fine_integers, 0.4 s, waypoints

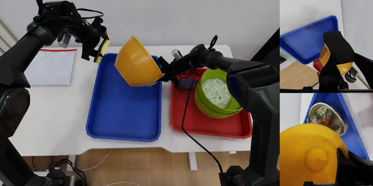R 430 -64 159, 9 63 -77, -62 -57 -54, 8. L 460 147 331, 31 -29 -91, 86 -33 40, 55. Camera 7 17 849, 45 -1 -89, -1 -100 0
43045,-6406,15925,-23109,8539,1799,823,45951,14703,33076,22621,14978,1399,5457

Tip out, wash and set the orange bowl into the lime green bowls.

42123,-10908,16861,-26743,4431,-3528,0,43127,8439,36428,23098,14674,1341,1794
